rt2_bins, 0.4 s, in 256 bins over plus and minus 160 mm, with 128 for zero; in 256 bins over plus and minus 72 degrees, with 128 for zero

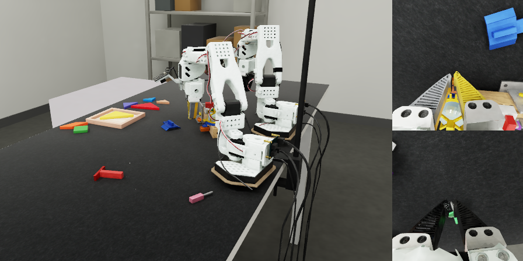R 121 -312 75, 2 0 -100, -15 -99 0, 0. L 188 -65 54, 1 1 -100, 61 -79 0, 0. Camera -224 738 340, 42 -84 -35, -89 -45 0

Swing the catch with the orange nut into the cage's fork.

0 128 128 128 128 128 128 255 128 128 122 129 129 126 255
